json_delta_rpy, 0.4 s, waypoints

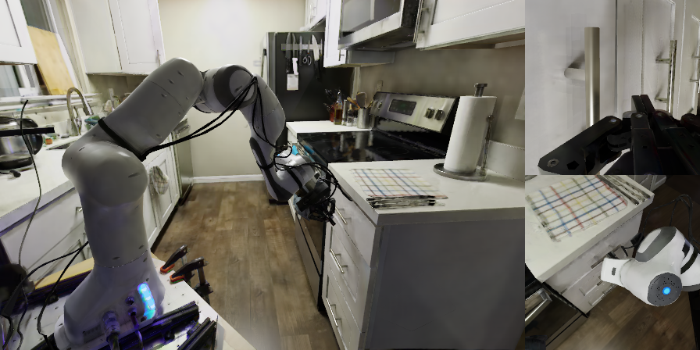R 703 -149 -170, 32 -53 -79, -58 54 -60, 2. Camera -127 -564 367, 68 65 -35, 69 -73 -2

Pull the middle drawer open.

{"arm": {"position": {"x": -5.7, "y": 27.3, "z": -101.2}, "rotation": {"roll": -2.0, "pitch": -2.0, "yaw": -0.6}, "grip": 0.39}}
